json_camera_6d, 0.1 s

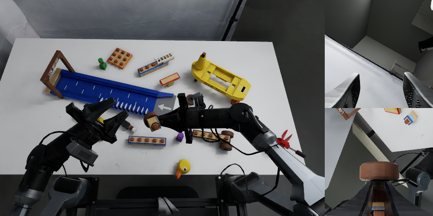R 3 38 609, -94 6 34, 20 89 42, 13. L -114 5 489, 82 -57 -5, 43 56 71, 49. Camera 851, 2 -38 -92
{"right": {"position": [0.003, 0.038, 0.609], "rotation": [0.275, -0.460, 0.844, 0.202, 0.886, 0.417], "gripper": 0.013}, "left": {"position": [-0.114, 0.005, 0.489], "rotation": [0.377, 0.605, -0.701, 0.430, 0.556, 0.711], "gripper": 0.049}}

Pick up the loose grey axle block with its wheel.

{"right": {"position": [0.001, 0.044, 0.610], "rotation": [0.261, -0.441, 0.859, 0.214, 0.894, 0.394], "gripper": 0.000}, "left": {"position": [-0.099, 0.024, 0.527], "rotation": [0.313, 0.548, -0.776, 0.355, 0.690, 0.631], "gripper": 0.048}}
